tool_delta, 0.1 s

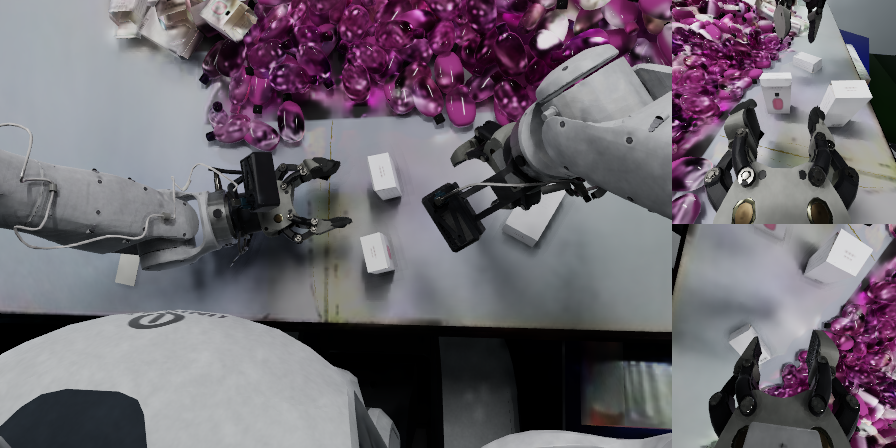R 27 758 139, -39 92 -5, -51 -17 84, 66. L -161 791 131, 97 16 20, 21 -1 -98, 66. Camera 854, -20 97 11, 98 21 0

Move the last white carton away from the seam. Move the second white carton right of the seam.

R508514506498515510501 L502516489501493500500
